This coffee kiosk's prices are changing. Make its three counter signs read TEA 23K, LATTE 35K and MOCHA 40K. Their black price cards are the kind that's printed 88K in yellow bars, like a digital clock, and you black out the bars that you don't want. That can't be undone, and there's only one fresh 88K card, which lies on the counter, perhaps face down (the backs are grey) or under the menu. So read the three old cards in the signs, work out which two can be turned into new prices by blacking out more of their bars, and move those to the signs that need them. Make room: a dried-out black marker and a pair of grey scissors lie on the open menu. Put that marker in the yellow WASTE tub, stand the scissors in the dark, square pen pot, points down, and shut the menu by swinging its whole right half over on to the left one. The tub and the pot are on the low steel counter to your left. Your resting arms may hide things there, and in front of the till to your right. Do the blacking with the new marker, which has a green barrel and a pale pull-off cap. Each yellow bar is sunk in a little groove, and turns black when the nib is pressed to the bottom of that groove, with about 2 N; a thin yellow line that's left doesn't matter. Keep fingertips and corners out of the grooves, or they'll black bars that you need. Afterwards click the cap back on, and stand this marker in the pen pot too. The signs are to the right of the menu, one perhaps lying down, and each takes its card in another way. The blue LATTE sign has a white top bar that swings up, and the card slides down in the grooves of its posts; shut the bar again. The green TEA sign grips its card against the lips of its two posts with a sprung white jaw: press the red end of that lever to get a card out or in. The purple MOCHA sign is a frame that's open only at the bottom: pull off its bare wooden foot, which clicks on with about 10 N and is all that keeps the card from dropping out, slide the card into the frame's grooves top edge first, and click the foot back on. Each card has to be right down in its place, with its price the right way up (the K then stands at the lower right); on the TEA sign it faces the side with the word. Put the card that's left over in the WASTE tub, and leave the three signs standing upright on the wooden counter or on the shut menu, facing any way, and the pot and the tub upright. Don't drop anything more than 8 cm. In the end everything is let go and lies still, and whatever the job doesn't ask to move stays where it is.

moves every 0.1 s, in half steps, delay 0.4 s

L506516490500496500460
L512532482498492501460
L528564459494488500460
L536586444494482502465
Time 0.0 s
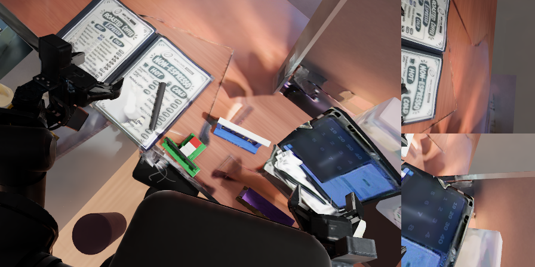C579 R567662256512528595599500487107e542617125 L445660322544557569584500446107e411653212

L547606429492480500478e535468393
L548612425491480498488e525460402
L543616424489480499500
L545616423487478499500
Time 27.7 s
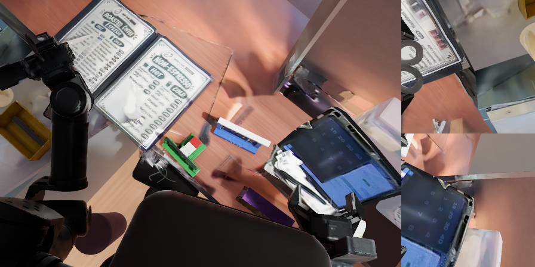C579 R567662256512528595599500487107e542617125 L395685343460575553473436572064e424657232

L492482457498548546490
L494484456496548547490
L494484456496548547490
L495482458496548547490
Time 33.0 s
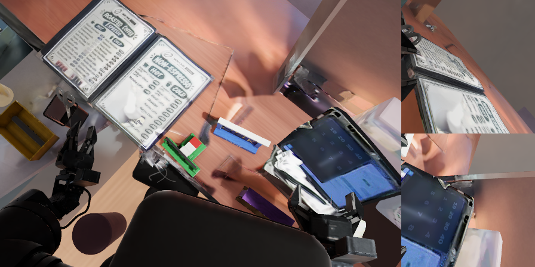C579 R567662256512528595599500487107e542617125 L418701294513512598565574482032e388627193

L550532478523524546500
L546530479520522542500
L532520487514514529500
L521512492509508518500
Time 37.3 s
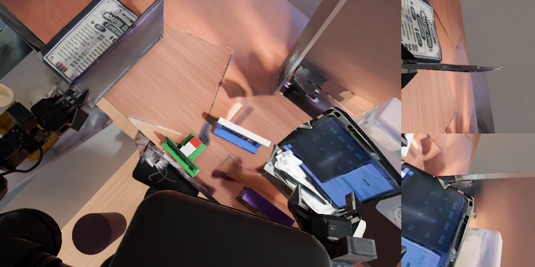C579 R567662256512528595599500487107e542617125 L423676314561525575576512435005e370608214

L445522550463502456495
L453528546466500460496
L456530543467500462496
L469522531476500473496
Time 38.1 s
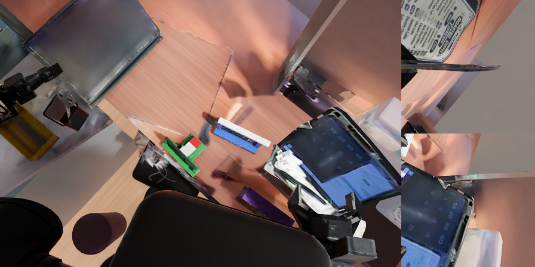C579 R567662256512528595599500487107e542617125 L402682330576520562557434451005e371612234

L498500499500500500506
hold
hold
hold
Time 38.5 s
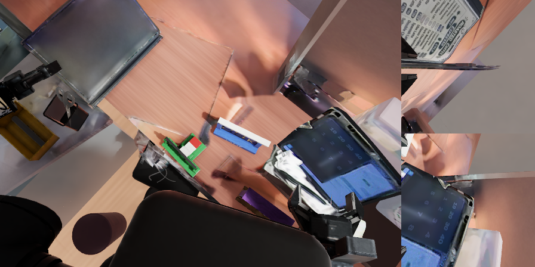C579 R567662256512528595599500487107e542617125 L401684333577519561554429454022e372615238

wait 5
L482496486
L465492472
L452488445505500503475
L445484422510502506475
L484484405520498513484
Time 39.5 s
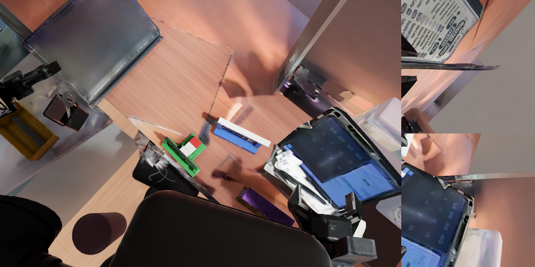C579 R567662256512528595599500487107e542617125 L400683332577518561553429454025e372614237

L524482400533494520500
L551490451520488511500e507504411
L552500515505480503500e511518456
L566490575496470499500
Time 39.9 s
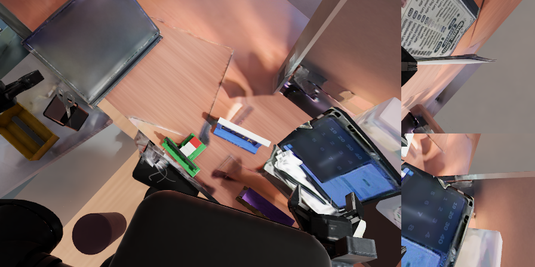C579 R567662256512528595599500487107e542617125 L392679322577516562555435448000e370610231

L577492597487462497500
L574484604478464494500
L563478607471464493500
L546474583480474495500e506518528
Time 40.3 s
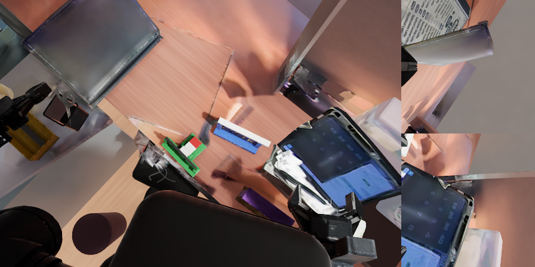C579 R567662256512528595599500487107e542617125 L400679317566517573568445451000e370610218

L535476552488486495500e509522516
L503500534495492495500
L489512528
L467532532
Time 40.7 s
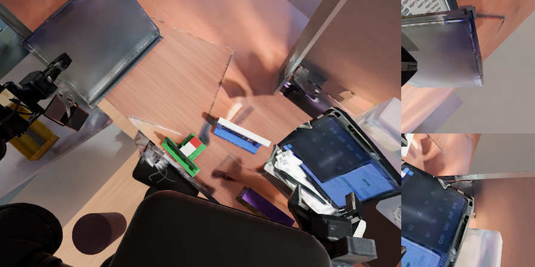C579 R567662256512528595599500487107e542617125 L411678338544530584576438482000e370611223

L459536538
L455542541
L457546541
L466552534
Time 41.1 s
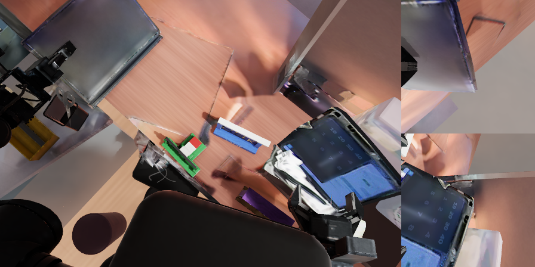C579 R567662256512528595599500487107e542617125 L411679345541532585575435488000e371615228

L473556530
L483554521
L488546518
L495532512
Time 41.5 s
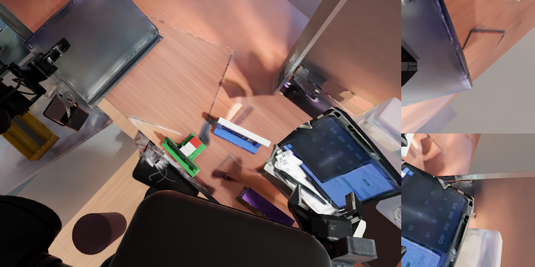C579 R567662256512528595599500487107e542617125 L402688352541533585575435488000e375620235

L498526507
L499512504
L502506501
Le505508495
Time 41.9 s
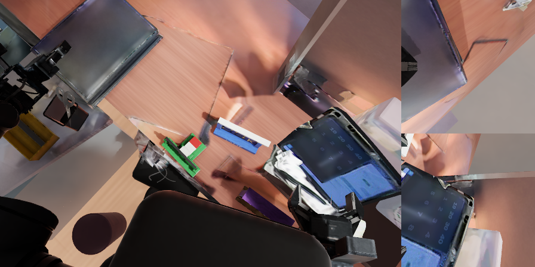C579 R567662256512528595599500487107e542617125 L399698355541533585576436488000e380627240

hold
hold
hold
hold
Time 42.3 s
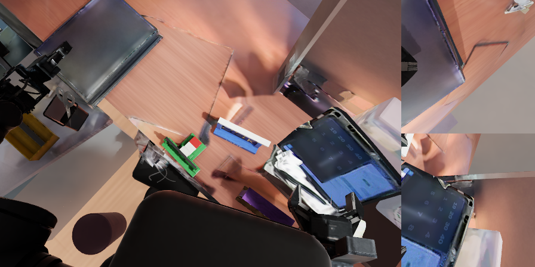C579 R567662256512528595599500487107e542617125 L398700356541532585576436488000e382630241

hold
R483508507498492499460 L500480500
R464516514495484497460 L501462498
R429532530493468496460e589528513 L529456476507522510528
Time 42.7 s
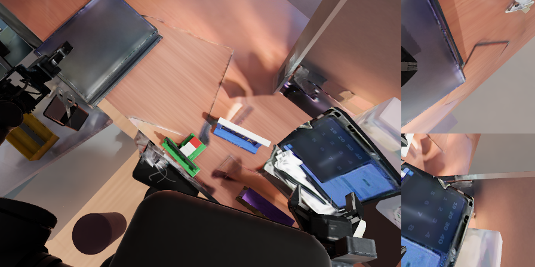C579 R567662256512528595599500487107e542617125 L399700356541532585575435488000e382630241

R404544541490456494460e607548528 L556464449511540518528
R389550547488448495460 L571482433512550522522
R388548552490450494460 L577492427513556523507
R388544554492450492460 L579498426513556525500
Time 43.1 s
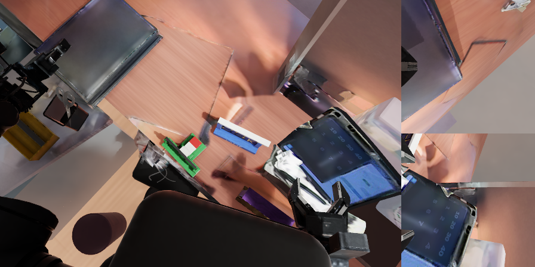C579 R562664258505531595600499495074e546619126 L399695355543532585576437486003e380627240

R387544556490448492473 L579496426513556525500e487478497
R389542556490448494489 L581496426513556523500e490478501
R392542559492450494500 L578490431514554521500
R391544557492450492500 L578490429515556523500
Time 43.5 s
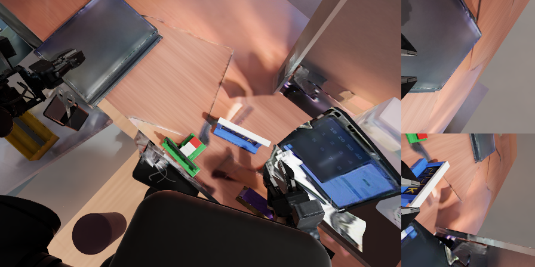C579 R540676266475541588596496529019e563631136 L414691343565533568574452453027e374619238

R392542559492450492500 L579494426513558523500
R400536557494454493500 L579494426513558523500
R409534554494458493500 L580490428514556521500
R436522540496470495500 L580488428514556521500e500480521
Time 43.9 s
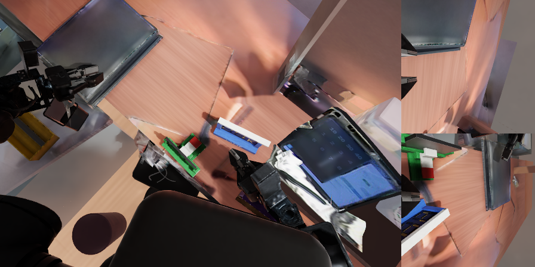C579 R517687274447550569578498562000e571646157 L430690328581541542556471422027e372614240

R460510530499482498500 L580490428515556523500e503490520
R483506513499492498500 L581486434517556522500
R493502506 L583484433514558521500
L583484433514556521500
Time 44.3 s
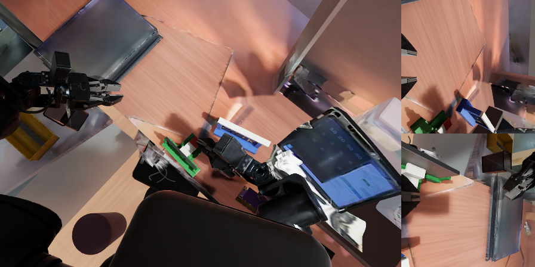C579 R498696283431557545555500583000e572655181 L445690313584554512523487404027e371607245

L586482435516556520500
L586482435516556519500
L588480436516556519500
L583482440515552517500
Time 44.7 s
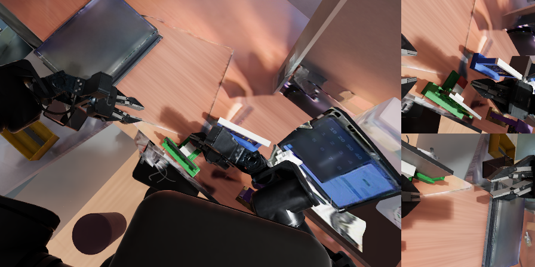C579 R494697285429557541550500586000e571656188 L459689298571568486483497401027e373609249

L580482443514548515500
L555488460509534510500
L540488472505522505500
L516494491503510503500
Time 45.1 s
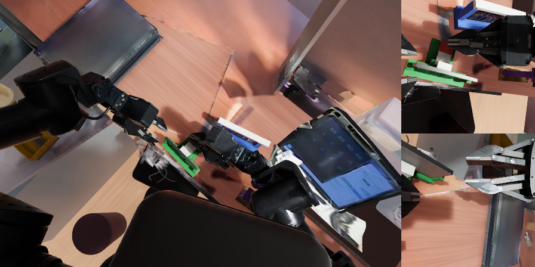C579 R494697285429557541550500586000e571656188 L474688284549581469446500416027e379620253

L509496495
hold
hold
hold
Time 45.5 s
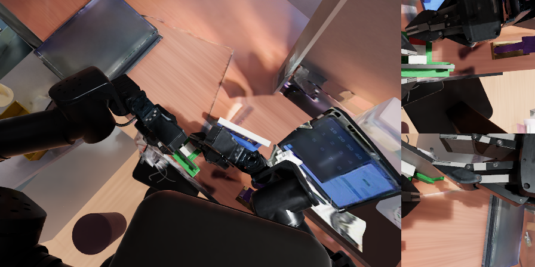C579 R494697285429558541550500586000e571656188 L483687277535587465429500429027e388628258

R500512500 L500520500
R501524498 L499542498
R501530496 L497554497500498500500
R501528496 L499556496
R501518496 L497534497498498501473
R499506498 L499512496498500501473
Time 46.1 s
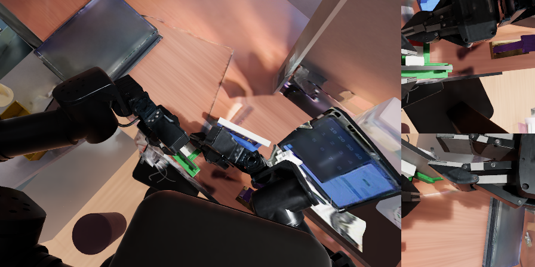C579 R494698285429557541550500586000e571656188 L484689277535587465429501430027e389629258

L500500500500500500482
L501500502500500500493
L500500500500500500493
L500500500500500500493
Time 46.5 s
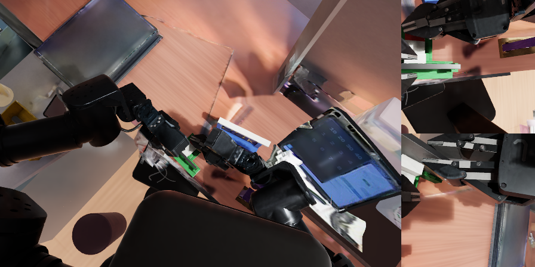C579 R494703285430558541550500586000e570656188 L484697276536586465429500429012e390631257

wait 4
R501512502
R502524501
R502520501 L500478500
R502510499 L500454500
R501494498 L501444502
R501482496 L501446502
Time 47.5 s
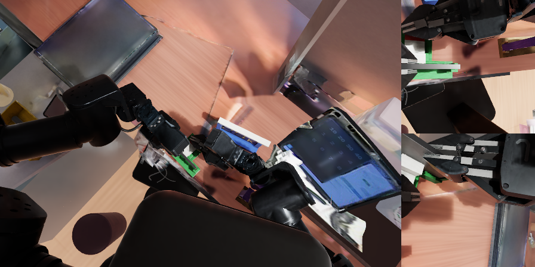C579 R494704285429557542550500586000e570656188 L484697276536586465429500429007e389631257

R497472490 L501468502
R494468487 L501488502
R495470489
R493470491
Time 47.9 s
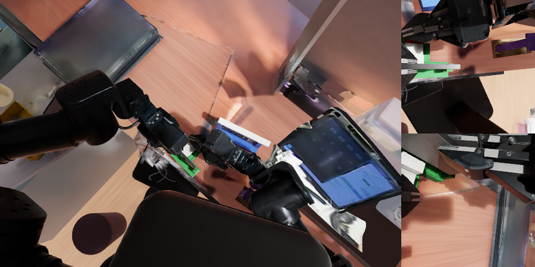C579 R494704285429557542550500586000e570656188 L483689276536586464429500429007e388629258

R498484494
R501496496
hold
hold
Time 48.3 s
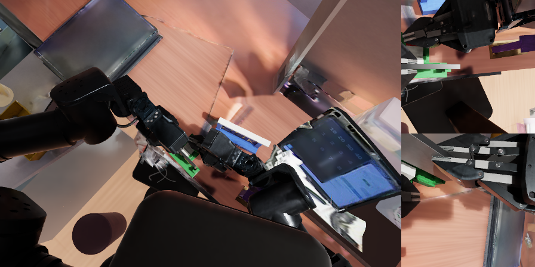C579 R492697284429557542551500586000e570656187 L484686276536586465429500429007e388628258

hold
hold
hold
R517488493501488502540 L487494489
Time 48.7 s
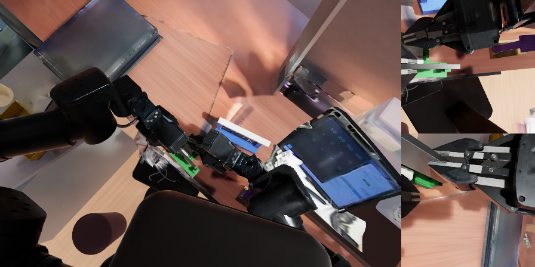C579 R492696283429557541550500586000e571656187 L484686276536586465429500429007e387627258

R533476485499478502540 L473490476502498499493
R570460474499470498540 L464480506520488490493
R590446457501462496540 L461468540534478482493
R607448443504472491532 L456484560542474480493
R607454435503482489520 L460510565544474479493
R595462422501490487507 L462530550533478485493
R590470421500496485500 L467538538525482487493
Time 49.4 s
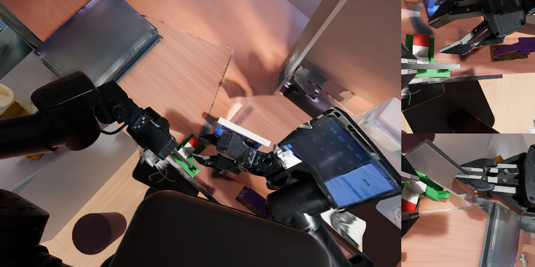C579 R500690276422557526533503594046e581652186 L479683278543587476435512425007e380619256

R573478426501502487500 L470542542527482486493
R565484434499504488500 L469546546529480486493
R567488426498506486500 L465554555534476482493
R575490419500510484500 L463560562540474479493
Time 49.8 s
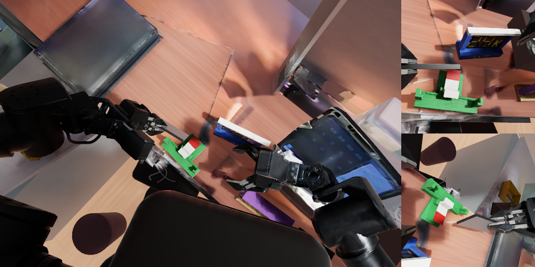C579 R520681263424562517521499598071e598638178 L473683291558581511453544423007e372601253

R563502420494510485500 L465560553534476480493
R550512426490508486500 L471554543529478484493
R544514434490508488500 L481548528518486489493
R544512440493510490500 L489550511509492493493
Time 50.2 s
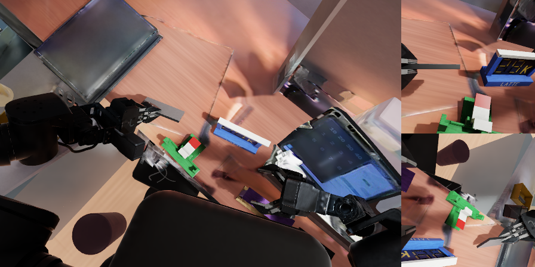C579 R534677251431569522526495596071e608621164 L468690305564565541472569433007e372604250

R561528427489518482500 L496542507503496497493
R577546412485524475500 L500542500
R578568406477528471500 L500524500500500500515
R573582411475530470500 L499510498500500500515
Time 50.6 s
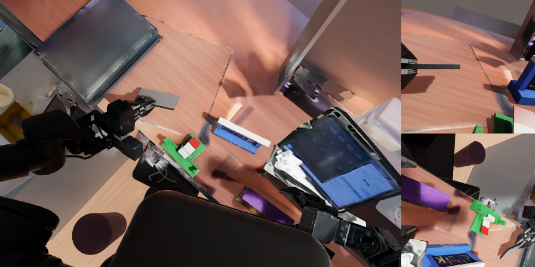C579 R545678238440576523530495595071e608605152 L463700313564549559488582445007e374616243

R560582423476526473500 L500502500500500500513
R553578429479524477500 L499502498500500500505
R535554453485516483500
R521534471491510490500
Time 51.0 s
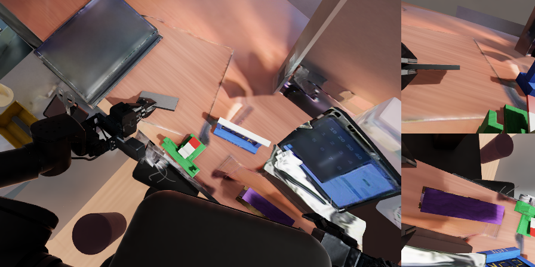C579 R561688223460589523545497589071e599598138 L463706313564548560489583445013e377622241

R510514491497504497500 L489494489
R503506497 L477484477
L472478473
L471480471
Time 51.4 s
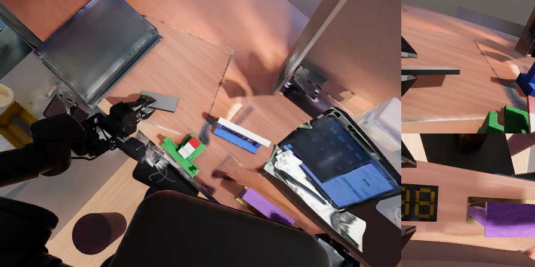C579 R571701211477596516557500582071e598598137 L463706313564548560489583445021e376621242

L484490481
L496498493
hold
hold
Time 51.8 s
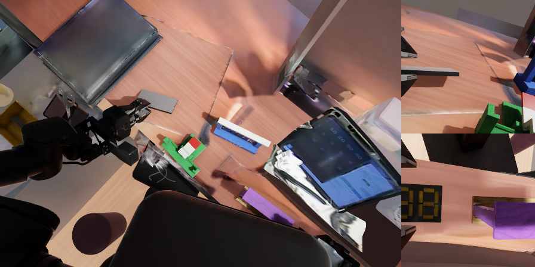C579 R572703210478596515558501581071e598599137 L459703309564548561490583445021e374616242

hold
L498478501
L498456501
L492466510475502507540
L485490514451502511540
L482494532445502511540
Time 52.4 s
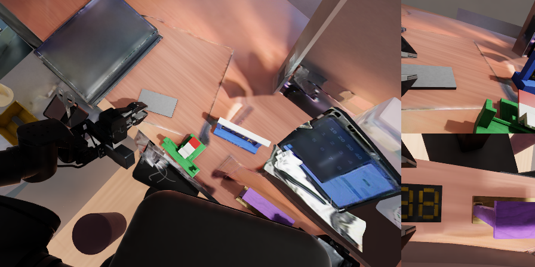C579 R572703210478596515558501581071e598599137 L457701308564548560489583445021e372612243

L482504534443500512527
L478508541444498514516
L483508542443498512507
L483506544448498508500
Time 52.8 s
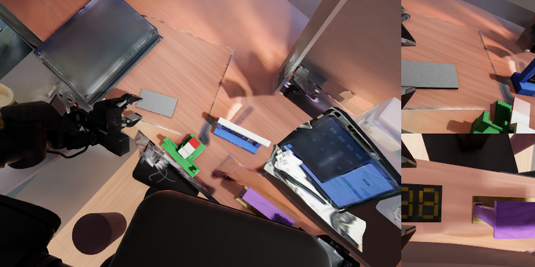C579 R572703210478596515558501581071e598599137 L455698308560566545485565425056e371603249

L488504545452496507500
L493504533467496507500
L499500527482496503500
L499500513492498500500
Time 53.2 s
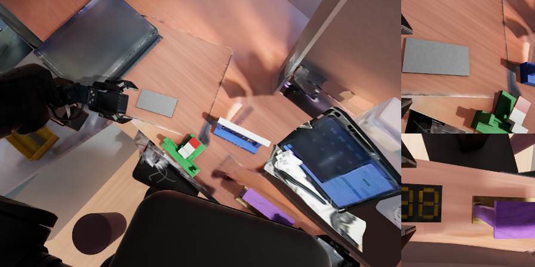C579 R572703210478596515558501581071e598599137 L450702312553585509479523405077e374609251

L500500508
hold
hold
hold
